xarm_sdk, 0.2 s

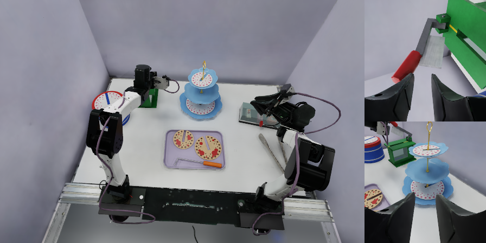R 387 -263 274, 60 79 12, 79 -61 0, 31. L 547 283 239, 92 6 -38, -38 -2 -92, 26. Camera -194 35 921, 56 3 -83, 6 -100 1
right.set_servo_cartesian([387.1, -263.0, 274.0, -2.1, -83.0, -125.4])
right.set_gripper_position(286)
left.set_servo_cartesian([547.3, 282.5, 239.4, -112.4, 0.4, -86.7])
left.set_gripper_position(241)

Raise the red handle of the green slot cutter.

right.set_servo_cartesian([387.0, -262.8, 274.0, -2.1, -83.0, -125.4])
right.set_gripper_position(289)
left.set_servo_cartesian([538.5, 281.9, 240.9, -112.1, 0.3, -86.7])
left.set_gripper_position(240)
